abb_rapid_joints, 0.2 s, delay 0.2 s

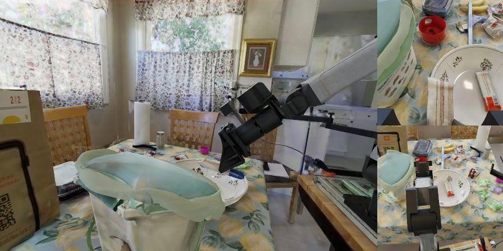R joints -6 88 49 -4 1 1, 389 -41 182, 74 -9 -67, -12 -99 0, 38. Camera 423 456 405, 14 -97 -22, -99 -16 5
MoveAbsJ [-5.7,87.8,49.4,-3.6,0.8,0.6], vmax, fine, tool0;
g_MoveTo 37.6;

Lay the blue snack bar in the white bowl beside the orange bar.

MoveAbsJ [-17.8,109.1,65.4,-6.3,-11.1,-12.9], vmax, fine, tool0;
g_MoveTo 34.4;
